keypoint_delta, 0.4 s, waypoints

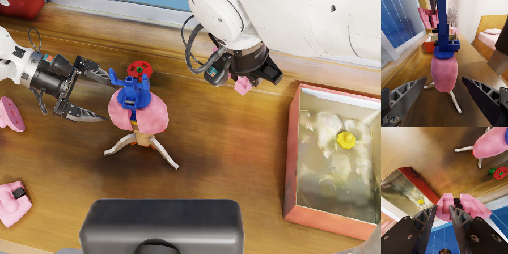R 109 544 417, 21 96 19, -71 1 71, 29. L -195 672 443, 85 50 -17, -21 2 -98, 82. Camera 854, -1 87 49, 100 1 0

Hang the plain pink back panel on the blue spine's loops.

R357503531467501538500500487 L500500500499500495501500504
